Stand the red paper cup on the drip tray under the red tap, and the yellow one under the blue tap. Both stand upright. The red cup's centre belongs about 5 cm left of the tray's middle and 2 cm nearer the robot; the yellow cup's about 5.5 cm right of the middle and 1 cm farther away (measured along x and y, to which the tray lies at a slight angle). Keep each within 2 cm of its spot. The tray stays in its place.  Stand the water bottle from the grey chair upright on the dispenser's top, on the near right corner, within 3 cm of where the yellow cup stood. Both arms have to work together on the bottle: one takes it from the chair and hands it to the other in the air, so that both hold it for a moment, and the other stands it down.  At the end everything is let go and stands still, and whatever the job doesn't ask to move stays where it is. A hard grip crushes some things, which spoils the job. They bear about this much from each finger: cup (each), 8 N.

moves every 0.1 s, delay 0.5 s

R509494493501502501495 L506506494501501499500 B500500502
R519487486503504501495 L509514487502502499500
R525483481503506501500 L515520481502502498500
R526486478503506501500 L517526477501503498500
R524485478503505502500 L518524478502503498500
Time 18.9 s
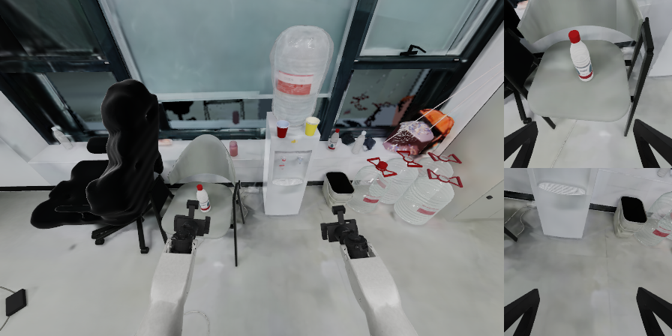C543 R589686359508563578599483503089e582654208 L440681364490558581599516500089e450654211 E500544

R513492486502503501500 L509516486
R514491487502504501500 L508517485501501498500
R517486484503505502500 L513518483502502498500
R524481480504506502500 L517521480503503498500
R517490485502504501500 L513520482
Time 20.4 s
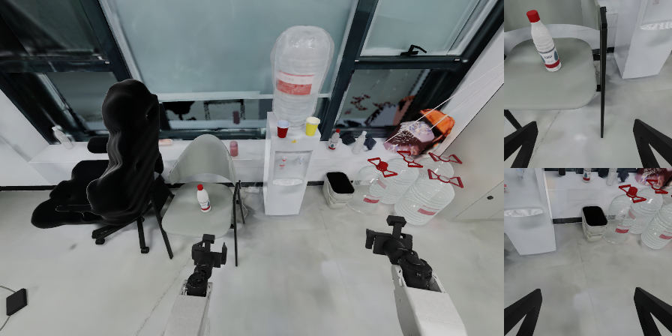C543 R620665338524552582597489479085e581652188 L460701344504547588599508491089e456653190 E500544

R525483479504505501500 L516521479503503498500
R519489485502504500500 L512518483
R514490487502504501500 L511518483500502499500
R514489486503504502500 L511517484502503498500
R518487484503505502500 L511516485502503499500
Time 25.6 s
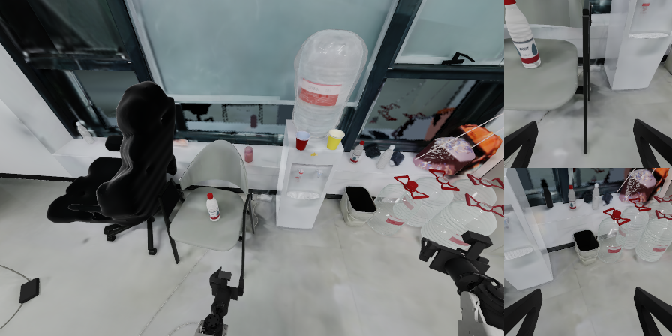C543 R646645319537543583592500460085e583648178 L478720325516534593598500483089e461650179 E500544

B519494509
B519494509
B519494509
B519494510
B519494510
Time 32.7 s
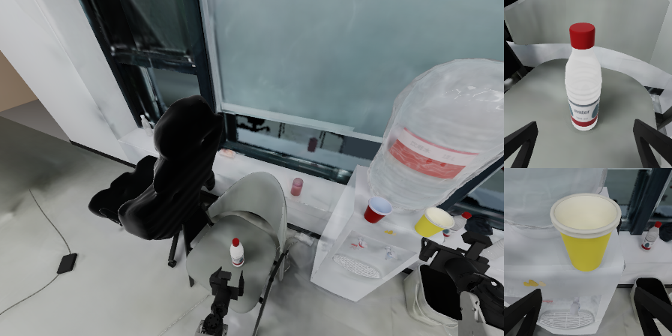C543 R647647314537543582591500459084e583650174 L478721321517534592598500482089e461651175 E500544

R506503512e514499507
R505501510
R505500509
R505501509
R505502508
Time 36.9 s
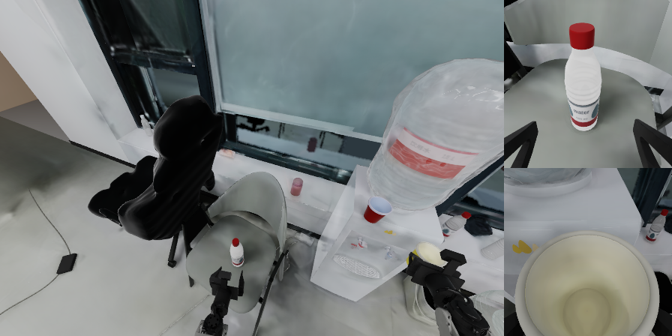C543 R643667311537541583591499459065e584646164 L478721321517534592598500482089e461651175 E500544

R496526500
R497524501
R496528502
R497536501
R496526500
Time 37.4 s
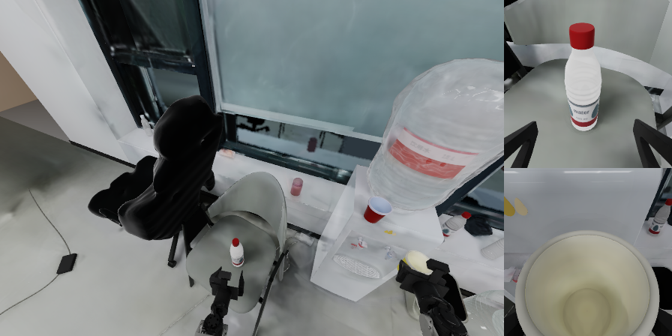C543 R642682310537542583591499459065e582647165 L478721321517534592598500482089e461651175 E500544

R496523501
R496528502
R496535503
R495526501
R496523501
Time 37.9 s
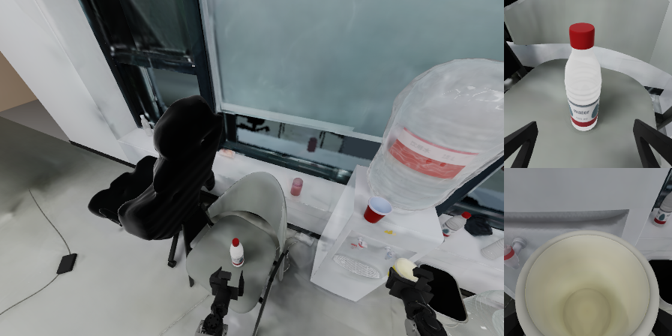C543 R640698310537543582591499459065e581648167 L478721321517534592598500482089e461651175 E500544

R497527502
R497536503
R496526501
R497523504
R498527507
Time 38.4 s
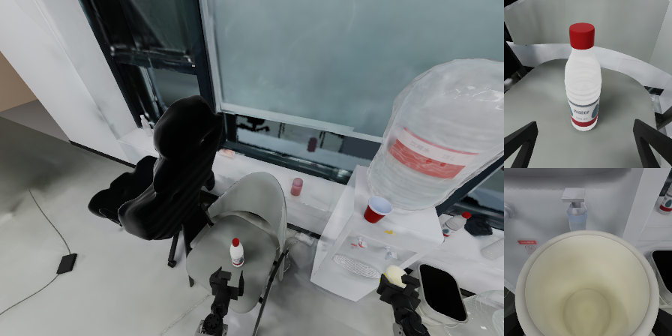C543 R639712309537543582591499459065e580649171 L478721321517534592598500482089e461651175 E500544

R498534508
R500534513
R504531519
R507524522
R511516529
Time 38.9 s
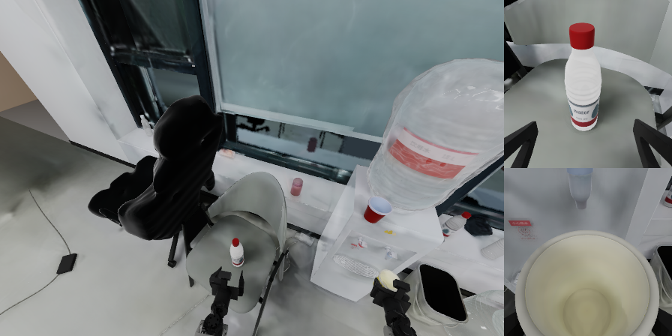C543 R638725310538542583591500459065e580651177 L478721321517534592598500482089e461651175 E500544

R511512531
R511507532
R507502520
R505503515
R505507512
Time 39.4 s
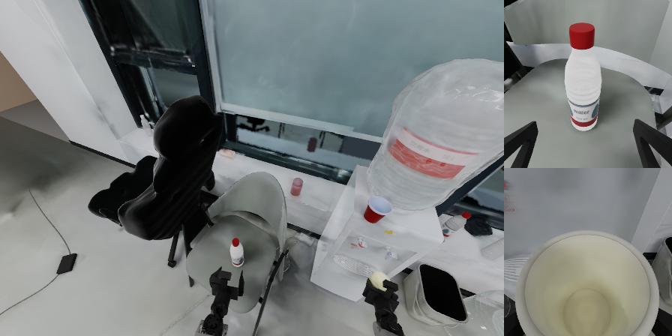C543 R640742315538543582591500458065e581654192 L478721321517534592598500482089e461651175 E500544

R504509512
R504502515
R504500514
R503500511
R502503507
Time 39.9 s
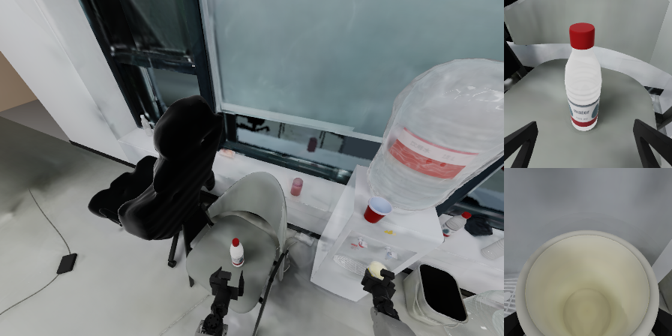C543 R644746325538542582591500458065e585655205 L478721321517534592598500482089e461651175 E500544

R500506504
R499508503
R499505503
R500501504
R500499504
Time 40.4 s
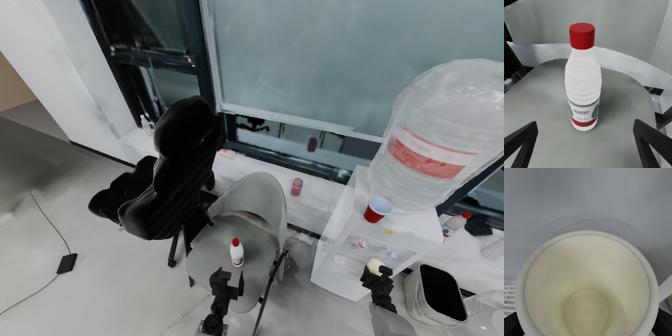C543 R646748330538542582591500458065e586654213 L478721321517534592598500482089e461651175 E500544

R500499503
R499499502
R499499502
R499499502
R499499502
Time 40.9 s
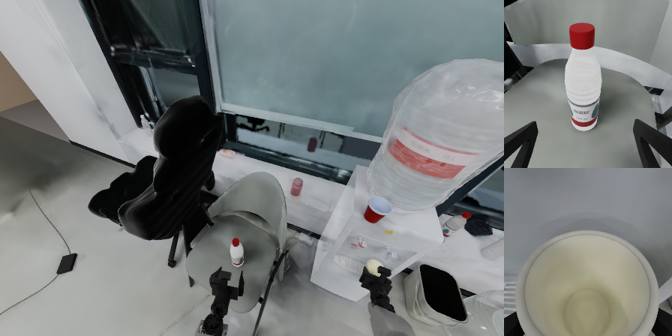C543 R646751330538543582591500458065e587654216 L478721321517534592598500482089e461651175 E500544

hold
hold
hold
hold
R500500500500500500515
R501500500500500500515
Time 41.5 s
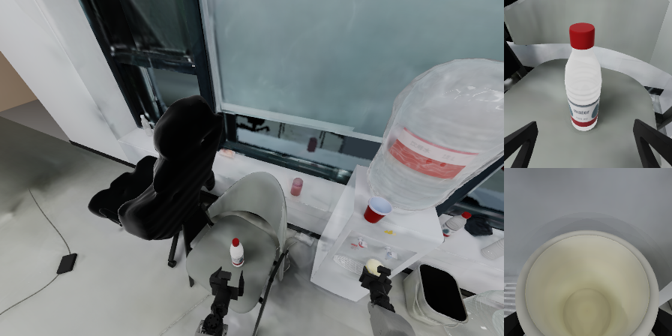C543 R646751331538543582591500459065e587654216 L478721321517534592598500482089e461651175 E500544

R500500500500500500509
hold
hold
hold
R495500488
R490499477
